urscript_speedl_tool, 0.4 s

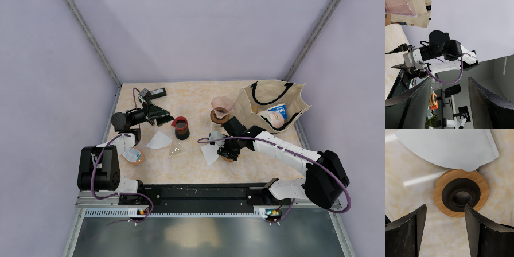R 154 784 306, -35 93 13, 27 -3 96, 53. L -119 559 389, 96 -15 25, -11 -97 -20, 50. Camera 854, -3 87 50, 100 3 0

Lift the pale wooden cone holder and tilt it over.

speedl(in_tool([-0.002, -0.001, 0.002, 0.01, 0.00, -0.01]), a=5) # right
rq_move(97) # right
speedl(in_tool([0.000, 0.000, 0.000, 0.00, 0.00, 0.00]), a=5) # left
rq_move(108) # left
